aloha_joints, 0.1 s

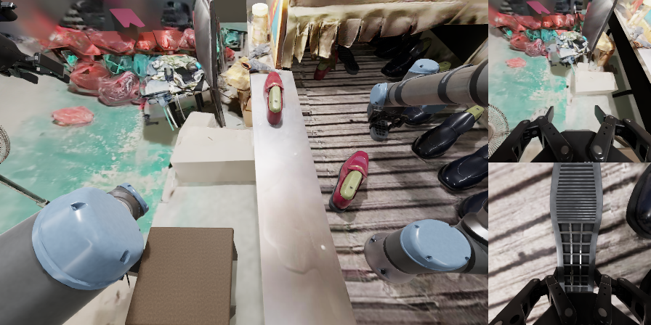R joints -92 -115 -108 -48 90 16, 558 -624 13, -1 0 -100, -30 -95 0, 71. L joints -45 -52 -110 -86 70 41, 370 524 414, 47 0 -88, -1 -100 0, 87. Camera -121 -19 752, 55 3 -83, 2 -100 -2
[-0.792, -0.916, -1.926, -1.509, 1.229, 0.719, 1.00, -1.600, -2.003, -1.889, -0.831, 1.576, 0.273, 0.81]

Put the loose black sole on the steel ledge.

[-0.792, -0.916, -1.926, -1.509, 1.229, 0.719, 1.00, -1.601, -1.983, -1.875, -0.865, 1.576, 0.272, 0.36]
